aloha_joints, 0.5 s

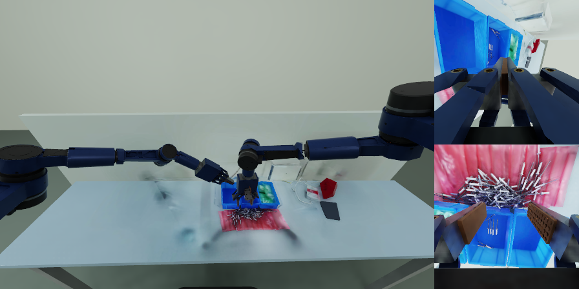R joints -1 73 -75 -87 -74 67, 460 -130 73, 1 -3 -100, -8 100 -3, 57. L joints 11 66 -67 39 -28 152, 518 -65 160, 12 -77 -63, 10 -62 78, 0. Torso joints 30. Base. Camera 18 1 696, 84 0 -54, 0 -100 0
[0.194, 1.146, -1.161, 0.685, -0.486, 2.656, 0.00, -0.025, 1.275, -1.314, -1.515, -1.292, 1.177, 0.75, 0.030, 0.000, 0.000, 0.000]

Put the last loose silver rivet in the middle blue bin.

[0.194, 1.146, -1.161, 0.685, -0.486, 2.656, 0.00, -0.047, 1.303, -1.298, -1.537, -1.291, 1.265, 0.75, 0.030, 0.000, 0.000, 0.000]
